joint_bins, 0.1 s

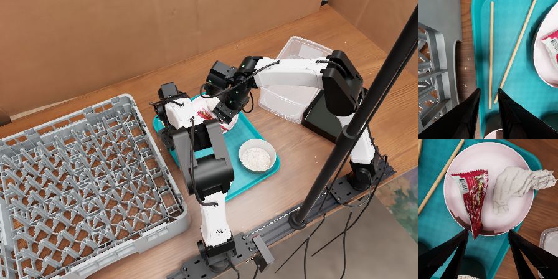R joints 35 122 98 -55 4 10, 391 4 77, 22 6 -97, 42 -91 4, 62. L joints -8 105 73 -48 -2 -11, 365 198 71, 17 -1 -99, 3 -100 1, 30. Camera -155 363 941, 47 -25 -84, -47 -88 0

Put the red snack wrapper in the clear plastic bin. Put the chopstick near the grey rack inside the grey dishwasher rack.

128 133 136 123 127 127 167 128 132 132 125 128 128 82
